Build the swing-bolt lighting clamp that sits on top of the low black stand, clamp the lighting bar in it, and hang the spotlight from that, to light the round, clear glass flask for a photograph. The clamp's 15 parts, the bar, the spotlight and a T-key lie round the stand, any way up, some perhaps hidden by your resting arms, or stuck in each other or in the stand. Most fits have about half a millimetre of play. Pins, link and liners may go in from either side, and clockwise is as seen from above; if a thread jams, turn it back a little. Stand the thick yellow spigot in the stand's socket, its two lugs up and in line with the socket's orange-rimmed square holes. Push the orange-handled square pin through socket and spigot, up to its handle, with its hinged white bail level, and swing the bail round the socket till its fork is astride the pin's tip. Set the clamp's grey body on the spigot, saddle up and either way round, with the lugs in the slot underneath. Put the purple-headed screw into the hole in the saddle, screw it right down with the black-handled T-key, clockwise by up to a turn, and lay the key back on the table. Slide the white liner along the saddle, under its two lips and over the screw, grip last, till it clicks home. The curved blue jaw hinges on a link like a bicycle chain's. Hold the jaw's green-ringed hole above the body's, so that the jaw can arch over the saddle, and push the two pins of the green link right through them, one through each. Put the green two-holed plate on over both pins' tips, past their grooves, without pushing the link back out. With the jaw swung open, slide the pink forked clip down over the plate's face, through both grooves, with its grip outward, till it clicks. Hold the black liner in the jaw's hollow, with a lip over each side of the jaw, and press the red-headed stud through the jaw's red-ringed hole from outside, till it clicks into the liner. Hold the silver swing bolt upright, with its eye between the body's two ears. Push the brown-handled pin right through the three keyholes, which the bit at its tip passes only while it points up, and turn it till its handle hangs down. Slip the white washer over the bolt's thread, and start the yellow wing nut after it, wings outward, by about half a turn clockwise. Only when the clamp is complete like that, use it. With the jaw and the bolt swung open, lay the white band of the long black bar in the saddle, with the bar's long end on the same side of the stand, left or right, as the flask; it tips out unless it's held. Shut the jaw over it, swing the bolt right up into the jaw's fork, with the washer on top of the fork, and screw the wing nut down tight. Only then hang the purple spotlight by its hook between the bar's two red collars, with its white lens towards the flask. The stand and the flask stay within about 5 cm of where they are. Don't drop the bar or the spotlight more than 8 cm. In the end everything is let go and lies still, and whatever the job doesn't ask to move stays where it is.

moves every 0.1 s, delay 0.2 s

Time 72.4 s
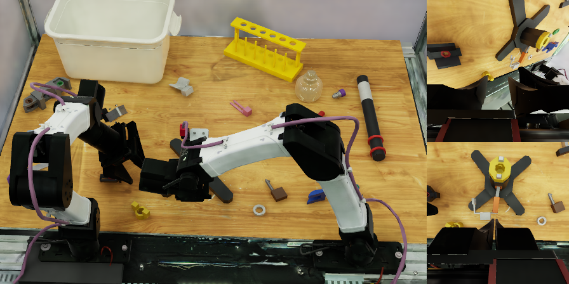C550 R493787458503571570600498497000 L461779463554583517582444511051

R499506500
R499504500
R500504500
R500504500
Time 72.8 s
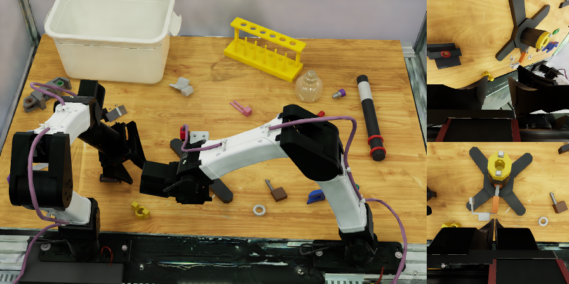C550 R493788458503571570600498497000 L461779463554583517582444511051

R500503500
hold
hold
hold
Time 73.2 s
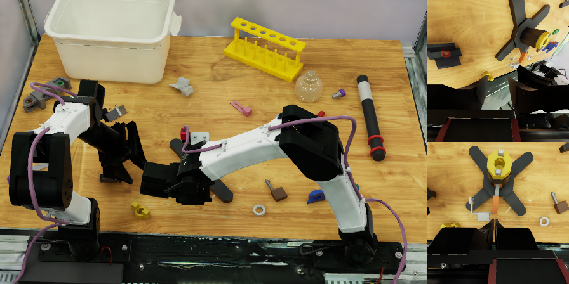C550 R493789458503571570600499497000 L461779463554583517582444511051

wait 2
R502501504
R503501508
R503501511
R502499514
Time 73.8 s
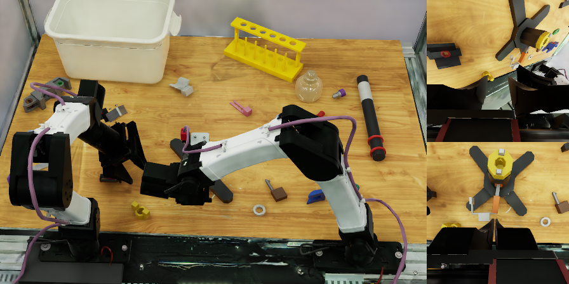C550 R493790458503571571600499497000 L461779463554583517582444511051

R501498514
R500497512
R500496512
R500495513
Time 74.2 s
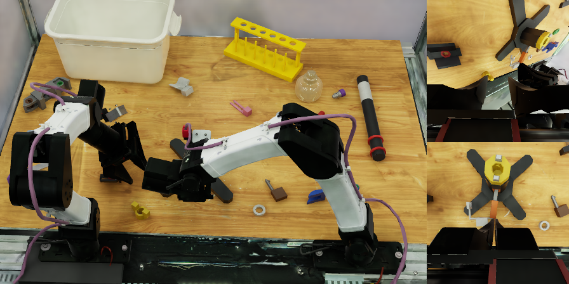C550 R494790462504571571600498497000 L461779463554583517582444511051

R500495513
R499495513
R499494511
R499494509
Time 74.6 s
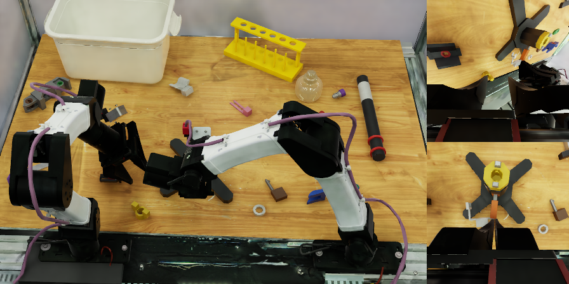C550 R495790465504571571600498496000 L461779463554583517582444511051

R499494508
R499494507
R498494506
R498494505
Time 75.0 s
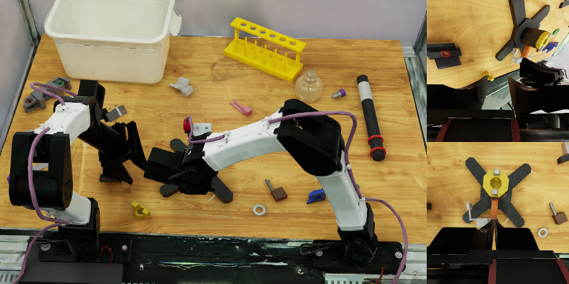C550 R495791467504571571600497497000 L461779463554583517582444511051

R498494505
R498494505
R498494505
R498493505
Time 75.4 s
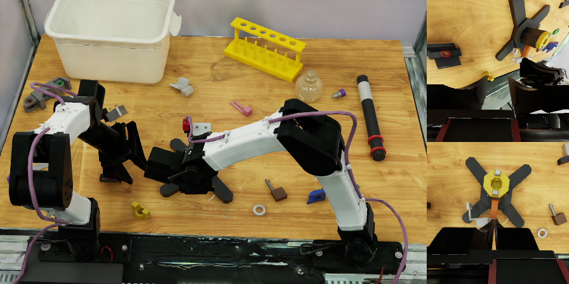C550 R495791467504571570600496498000 L461779463554583517582444511051

R498493505
R498493504
R498493504502502502500
R498493504502502502500
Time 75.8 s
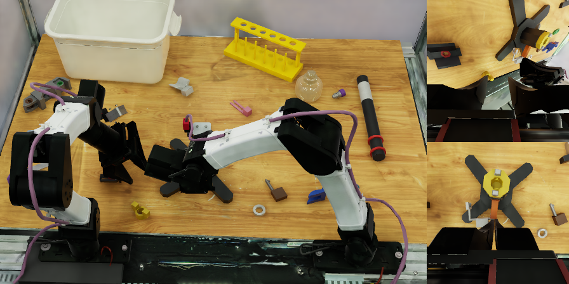C550 R495791467503573569600497498000 L461779463554583517582444511051

R498493504502502501500
R498493504
R499493504
R499494504
R499494504
R498494504
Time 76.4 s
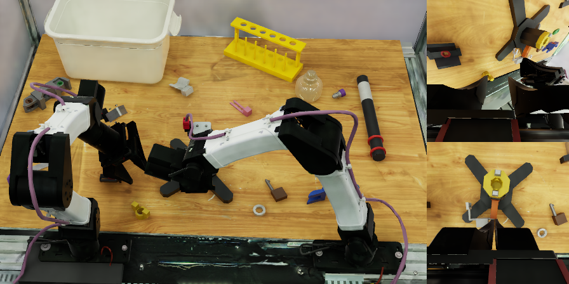C550 R495791467504573569600497498000 L461779463554583517582444511051

R498495504
R498495504502501502500
R498496504502501502500
R498496504502501502500
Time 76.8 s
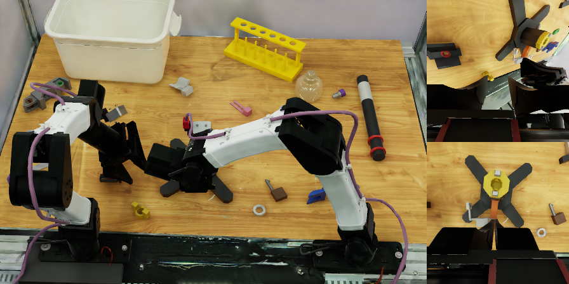C550 R495790467504573569600497498000 L461779463554583517582444511051

R498496495501500501500 L490495506505501505500
R497495487500499500500 L479489513510502510500
R496486482 L468484519515503515500
R496478478499497498500 L462480523519505519500
R496484475496493494500 L460480522520507521500
R500498470491488488500 L459482520518508522500
